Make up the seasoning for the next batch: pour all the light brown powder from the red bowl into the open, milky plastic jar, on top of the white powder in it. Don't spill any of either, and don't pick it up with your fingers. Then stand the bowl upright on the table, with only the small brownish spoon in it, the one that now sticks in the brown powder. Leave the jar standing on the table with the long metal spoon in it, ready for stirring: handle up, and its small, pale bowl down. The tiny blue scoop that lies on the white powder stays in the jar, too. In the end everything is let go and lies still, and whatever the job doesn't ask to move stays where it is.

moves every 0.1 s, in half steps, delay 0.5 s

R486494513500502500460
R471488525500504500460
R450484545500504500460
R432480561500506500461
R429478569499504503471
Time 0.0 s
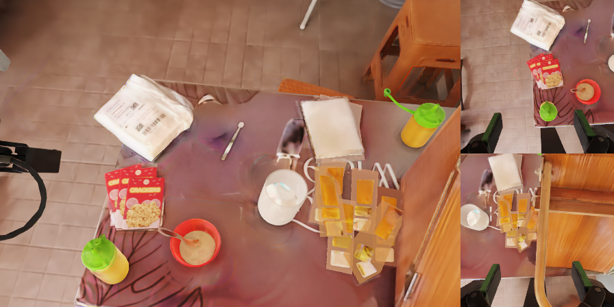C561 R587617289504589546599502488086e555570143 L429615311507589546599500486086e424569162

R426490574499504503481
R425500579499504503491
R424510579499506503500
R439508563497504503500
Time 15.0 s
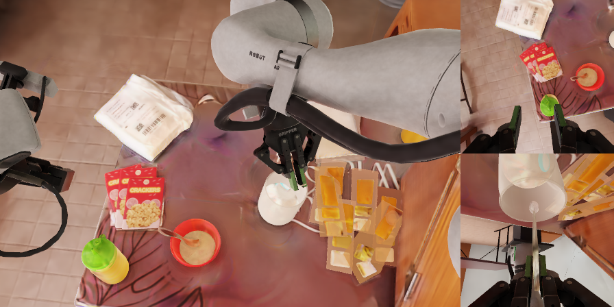C561 R530668323527572436592500539007e567579272 L435627310507593537594506467033e420565166

R499532496506504498493 L536574507493532517500
R499532496506504498493 L541582507489534518500
R498532494506502498493 L542586507488538521500
R498528494506502498493 L537572509491532518500
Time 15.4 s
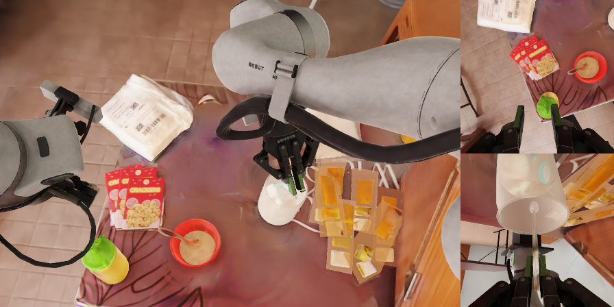C561 R531672323527572436592500539007e567580273 L440638310506595532589510455034e418560172

R498522494506504498493 L537574509489536518500
R497516497506504498493 L539576508488540521500
R499512496506504498493 L541578507486546522500
R499512496506504498493 L541578509485548524500
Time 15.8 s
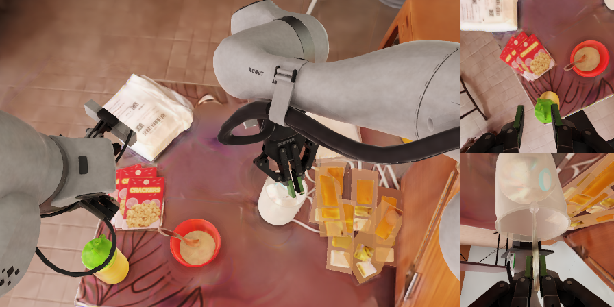C561 R531675323527572436592500539007e567581273 L446649309503596527579514441034e418555180

R499512496505504496521 L540574512483548525500
R499508496503504497521 L539568516483550525500
R501504496503502497520 L538562519483550525500
R501498497502500499511 L536558519483550525500
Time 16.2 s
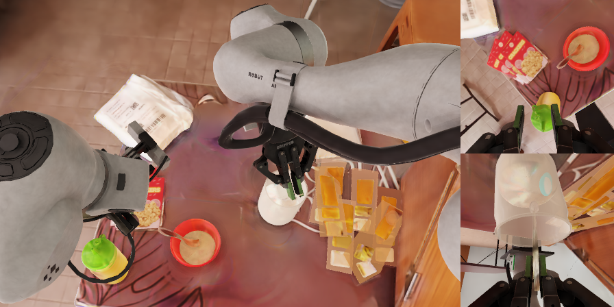C561 R531677323527572437592500539007e567581273 L451660309498598521566517427034e420549192

R498478505 L532552519483550525500
R494460515 L531550517483550523500
R486438528502496506500 L529546516483550523500
R480420539502490512500 L526542514481550525500
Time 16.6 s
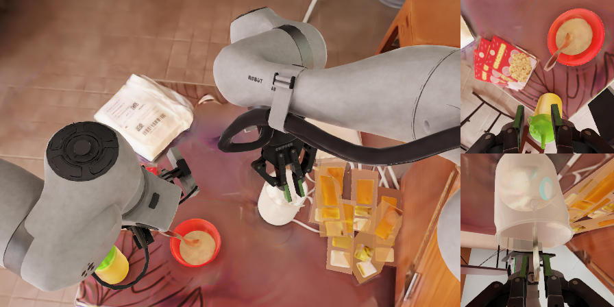C561 R530679323527573437593499538026e567581273 L456671308490599514545517412034e424545206

R472410548501480523500 L521536512481550525500
R464408550501474534500 L521532512481550525500
R472432535497480528500 L515522512486536520500
R472442531496478531500 L512518511486534520500
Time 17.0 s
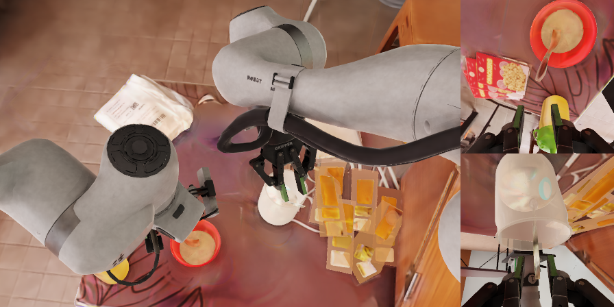C561 R530676324527575439593497538028e567580273 L460678309482598510521513403034e430543219

R470450529495472535500 L510516509486536520500
R467456528497468541500 L508510510489528517500
R469460526500466544500 L507506508493518511500
R474468524502466548500 L503500509496512508500
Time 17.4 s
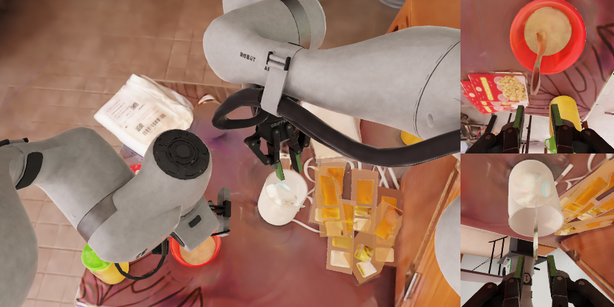C561 R526665332525580446588504547028e565578271 L463684309474596507498507400034e434543228

R480472522502466550500 L501496508498508505500
R484478516504466549500 L500494506498506505500
R487480511504466547500 L500494506498506505500
R487482506506466547500 L500496506499504504500
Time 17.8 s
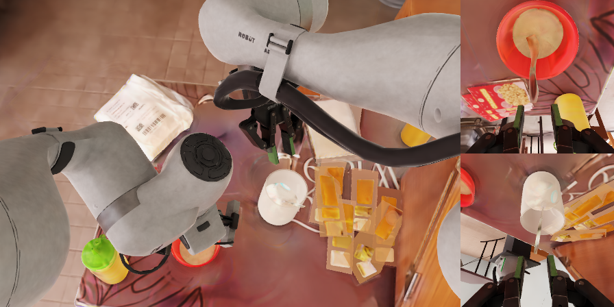C561 R521659336521584451579515559028e565577270 L464686309469595506486501401034e436544233

R489482504505466545500 L501498504
R491486499503474535500
R491486499503474535500
R490484501505470539500
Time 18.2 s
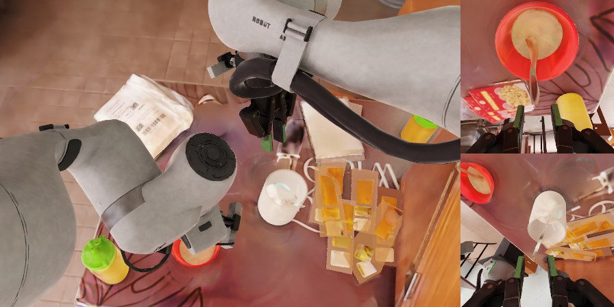C561 R518656341509590456563528572028e568575269 L464686310468594506483500401034e437544234

R492484501503476533500
R494482502504478530500
R492482503505476532500
R494484500503480527500
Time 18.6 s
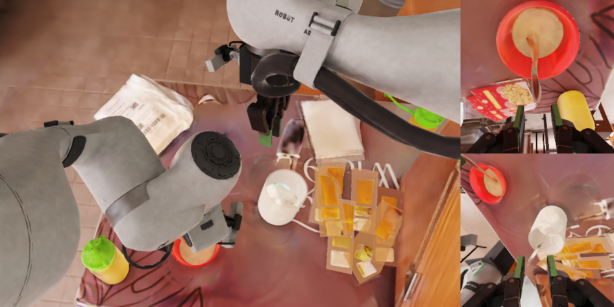C561 R517655342500592460547535581028e573573267 L464686310467594506482500402034e437544234

R497486497501488521500
R497488499499492515500
R497488499499496511500
R497488499499496511500
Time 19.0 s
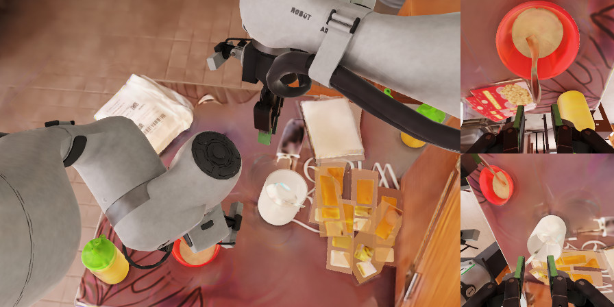C561 R515655343492592462533538587028e576572266 L464686310467594506482500402034e437544234

R497488499499496511500
R499490498499498509500
R500492500
hold
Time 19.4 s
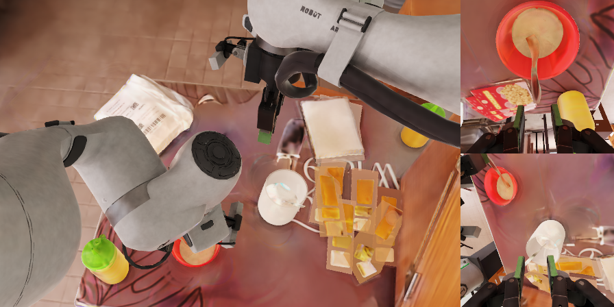C561 R515654343490592462527539588028e578572265 L464686310467594506482500402034e437544234

hold
hold
hold
hold
